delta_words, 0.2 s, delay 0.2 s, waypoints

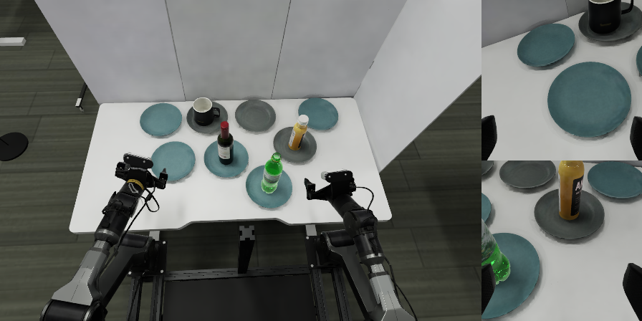R 280 824 391, -18 55 81, 98 3 20, 101. L -288 816 425, -1 60 80, 96 24 -17, 101. Camera 1032, 2 87 49, 100 -2 0

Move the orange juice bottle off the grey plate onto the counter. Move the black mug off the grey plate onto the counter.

R left 10 down 20 away 80 tipaway 3 tipleft 1 close 8 L right 40 down 40 away 130 tipaway 2 cw 8 tipright 9
